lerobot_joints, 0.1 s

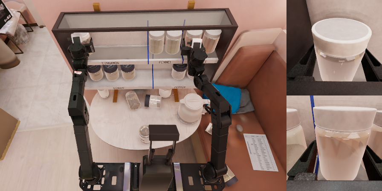R joints 18 113 -106 -22 -22 -5, 564 -231 741, 98 -11 15, -11 -99 1, 79. L joints 3 121 -133 10 6 -3, 580 345 755, 99 14 -1, 14 -99 -1, 79. Camera -173 23 1320, 57 1 -82, -1 -100 -3
{"right_j1.pos": 17.5, "right_j2.pos": 113.0, "right_j3.pos": -105.5, "right_j4.pos": -21.8, "right_j5.pos": -22.5, "right_j6.pos": -4.8, "right_grip.pos": 79, "left_j1.pos": 2.8, "left_j2.pos": 120.7, "left_j3.pos": -132.6, "left_j4.pos": 9.9, "left_j5.pos": 6.3, "left_j6.pos": -2.9, "left_grip.pos": 79}

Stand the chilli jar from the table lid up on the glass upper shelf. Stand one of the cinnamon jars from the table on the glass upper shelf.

{"right_j1.pos": 17.6, "right_j2.pos": 113.0, "right_j3.pos": -105.6, "right_j4.pos": -22.0, "right_j5.pos": -22.5, "right_j6.pos": -4.8, "right_grip.pos": 94, "left_j1.pos": 2.8, "left_j2.pos": 120.5, "left_j3.pos": -131.4, "left_j4.pos": 8.8, "left_j5.pos": 6.2, "left_j6.pos": -2.7, "left_grip.pos": 39}
